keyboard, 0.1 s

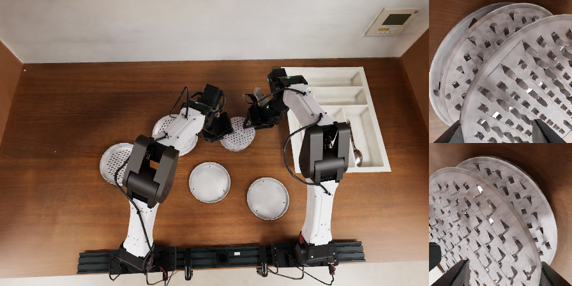R 144 869 398, -50 86 -13, 85 51 15, 42. L 63 877 373, 52 85 5, 83 -52 23, 42. Camera 931, 2 93 36, 100 -2 0

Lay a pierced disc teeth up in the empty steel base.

R> f1 x1 L> f1 x1
